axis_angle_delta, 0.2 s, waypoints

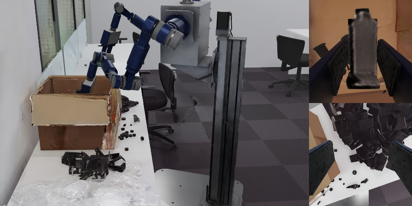R 616 -238 368, 32 8 -94, -1 -100 -9, 65. L 586 123 170, 32 -1 -95, 26 -96 10, 33. Base. Camera -346 1748 867, 29 -89 -34, -95 -31 0

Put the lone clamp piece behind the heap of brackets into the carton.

right position: 0.0 0.0 0.0; rotation: 0.61 -0.78 0.11 0.1; gripper: 6.6
left position: -1.7 0.1 -5.0; rotation: 0.94 -0.09 0.33 1.6; gripper: 2.2
